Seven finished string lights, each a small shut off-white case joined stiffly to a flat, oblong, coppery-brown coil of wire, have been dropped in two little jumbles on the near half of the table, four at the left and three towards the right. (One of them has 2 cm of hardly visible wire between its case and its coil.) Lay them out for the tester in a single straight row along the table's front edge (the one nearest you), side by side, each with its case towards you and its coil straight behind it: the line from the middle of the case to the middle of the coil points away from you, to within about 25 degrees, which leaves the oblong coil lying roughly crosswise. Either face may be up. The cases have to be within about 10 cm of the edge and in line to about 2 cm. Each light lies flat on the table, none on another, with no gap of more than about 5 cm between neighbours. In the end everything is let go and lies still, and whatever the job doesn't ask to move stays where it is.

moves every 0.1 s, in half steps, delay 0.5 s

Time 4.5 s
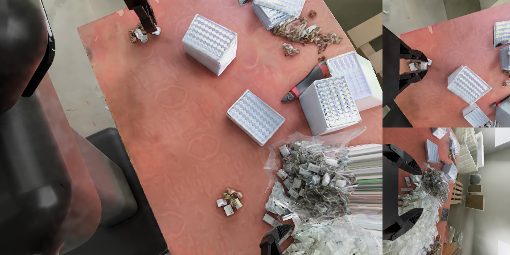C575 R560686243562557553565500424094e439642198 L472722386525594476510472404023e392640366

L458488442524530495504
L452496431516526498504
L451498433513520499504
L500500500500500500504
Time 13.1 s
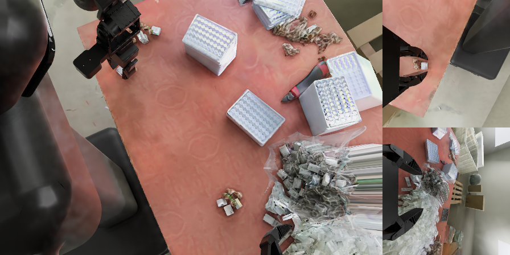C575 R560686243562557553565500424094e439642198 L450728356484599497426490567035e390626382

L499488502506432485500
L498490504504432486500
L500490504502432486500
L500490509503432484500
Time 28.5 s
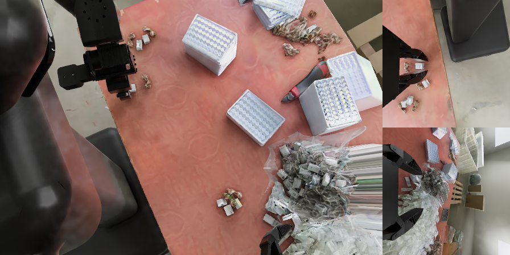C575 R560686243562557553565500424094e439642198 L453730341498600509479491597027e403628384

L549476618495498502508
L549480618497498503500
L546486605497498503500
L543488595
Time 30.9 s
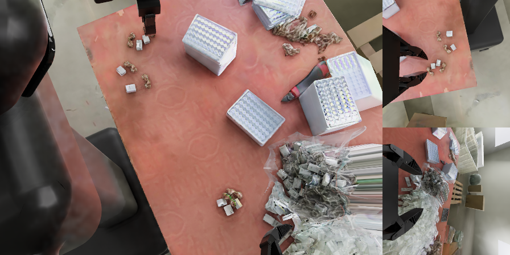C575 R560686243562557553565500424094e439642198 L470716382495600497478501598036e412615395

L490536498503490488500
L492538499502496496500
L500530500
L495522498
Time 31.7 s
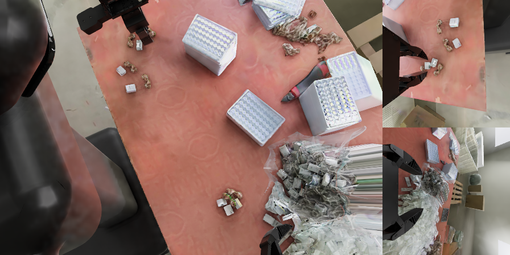C575 R560686243562557553565500424094e439642198 L467729382516598506463500593036e399614393

L496506494500500500487
L497506492498500499487
L493504495497498501487
L493502497499498502487
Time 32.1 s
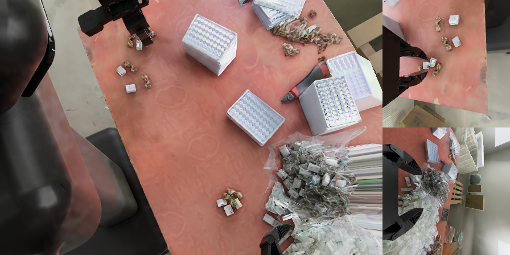C575 R560686243562557553565500424094e439642198 L467730382516598507462500593033e399615393

L492502499499500502494
L494502499500500500494
L492488499500500500494
L492476499501500503504
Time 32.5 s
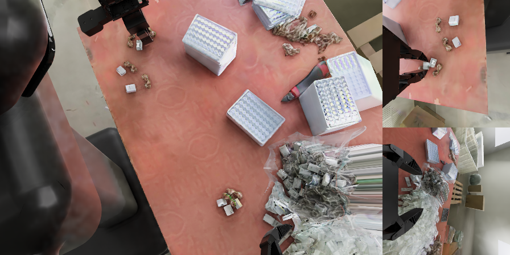C575 R560686243562557553565500424094e439642198 L468730382517598506463500593023e399615393

L496462500503510503500
L499454497502518505500
L502454495501528507500
L507456490503534508500
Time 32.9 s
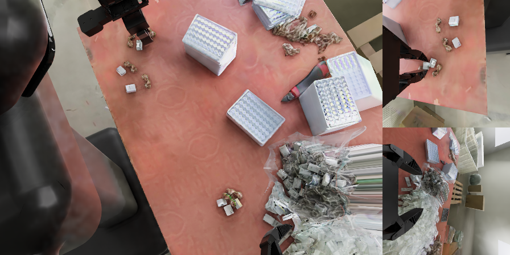C575 R560686243562557553565500424094e439642198 L467729381517598506463501593023e399614393

L508462486501534507500
L508466477501530507500
L507470475500524504500
L508472473500520504500
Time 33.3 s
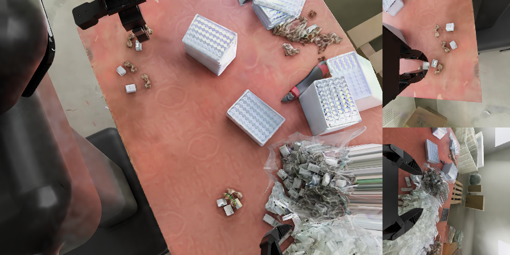C575 R560686243562557553565500424094e439642198 L466721380513599505474499597023e399611395

L503486484499510502500
L503496493
hold
L496502500
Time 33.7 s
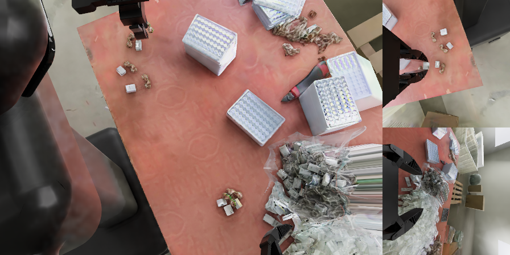C575 R560686243562557553565500424094e439642198 L467715377509600504493497600023e402610396

L496502500
L496500500
L496500500
hold
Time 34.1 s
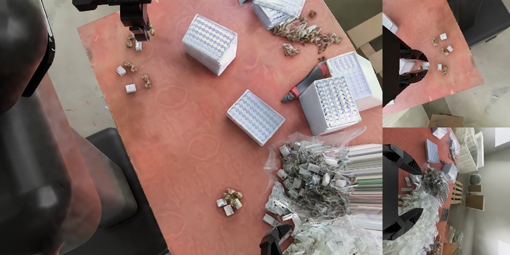C575 R560686243562557553565500424094e439642198 L468712375509600503500497600023e404610396

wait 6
L498500479500502500500
L498502460500504500500
L496504430498508499500
L497504413498510499500
L495508397496516498500
L494512390495520496500
L492516389495524496500
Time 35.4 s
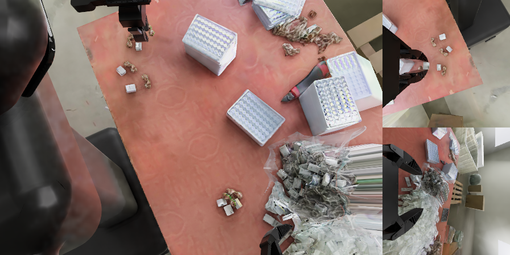C575 R560686243562557553565500424094e439642198 L467712372508600503501497600023e404612396

L492520389495526496500
L492528398496530494500
L491532406494532493500
L492538429493528495500
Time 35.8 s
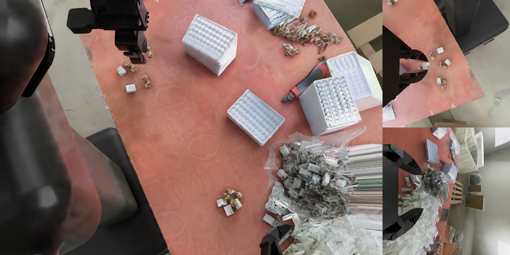C575 R560686243562557553565500424094e439642198 L466714353510599501510498599023e406618392

L497544448495526496500
L495542476499516497500
L498534490
L502524501
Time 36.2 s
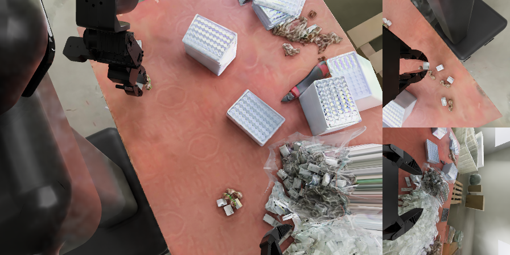C575 R560686243562557553565500424094e439642198 L465718336514599497527499596023e409625387

L502516496
L502508496500500500514
L502504496500500500512
L501502498500500500510
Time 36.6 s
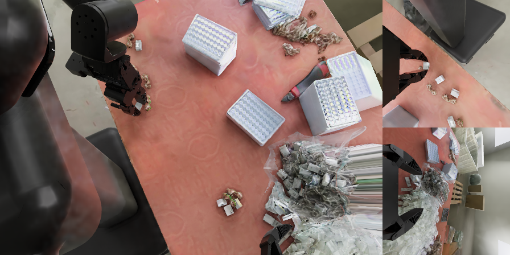C575 R560686243562557553565500424094e439642198 L464727328516598493541500591023e411630383

hold
hold
hold
hold
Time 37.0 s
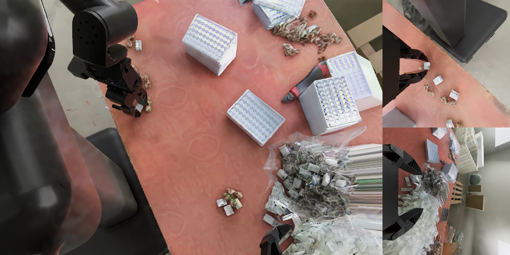C575 R560686243562557553565500424094e439642198 L464729327516599493541500591032e412631383

hold
L500484500500498500500
L497466501500494500500
L499466508497470501500
L500478511495450502500
L497486516493436501500
L494488519492430503500
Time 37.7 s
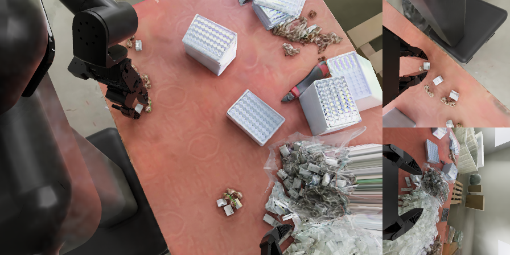C575 R560686243562557553565500424094e439642198 L464728327515599493541500591034e411631383

L490492522492430503500
L493494521493430501500
L489494521492430503500
L489494521490430502500
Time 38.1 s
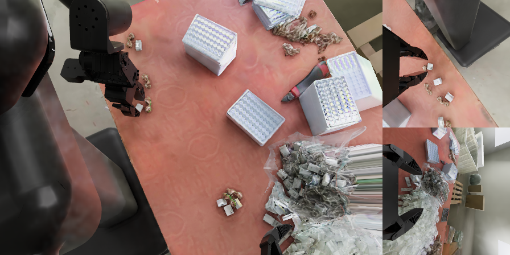C575 R560686243562557553565500424094e439642198 L464723327516598494517503599034e406629383

L490496524491430500500
L487496525493430501500
L487498525491430500500e447500470
L490498524489430500500e448504464
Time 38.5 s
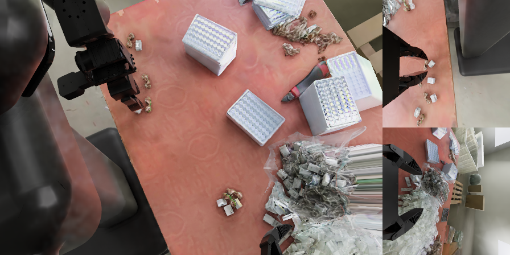C575 R560686243562557553565500424094e439642198 L463721331518598497460510591034e394627382

L489498521490430498505
L490498522490430498505
L490498522488430497505
L491498525488430497500
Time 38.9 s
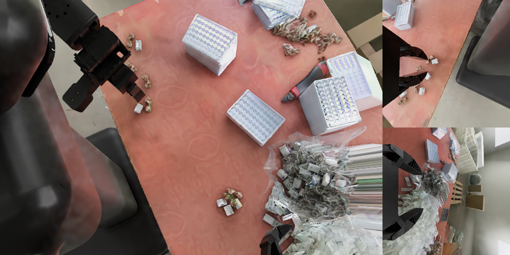C575 R560686243562557553565500424094e439642198 L462721336519598500425514564034e385626379

L491498526489430495500
L492498529489430495500
L491498531489428495500
L493498532489428495500
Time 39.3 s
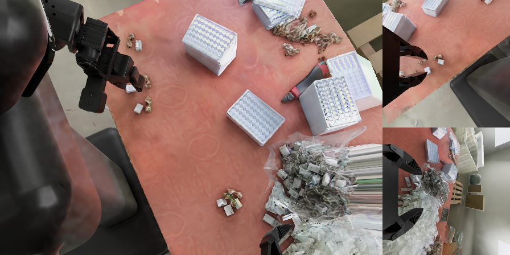C575 R560686243562557553565500424094e439642198 L460721341519598502403519518038e376627371

L492500534490430493500
L492498538490430493500
L489498541488430493500
L491498544489430491500
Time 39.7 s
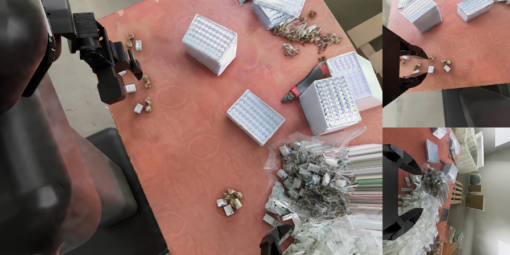C575 R560686243562557553565500424094e439642198 L458720347520598505410521461040e369631358

L489498545490436493500
L490498544492442494500
L492498542494454493500
L497498538496464494500
